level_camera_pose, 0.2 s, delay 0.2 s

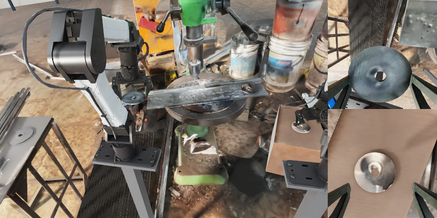R 615 788 805, -2 95 33, 100 1 3, 98. L -164 449 671, -11 99 8, 99 9 13, 89. Camera 1065, -7 61 79, 99 11 0
R654697451498595533600501503098 L459612418489599508599509513089

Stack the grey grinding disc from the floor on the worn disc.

R654697451498594533600501503098 L441616418489599497595511529076
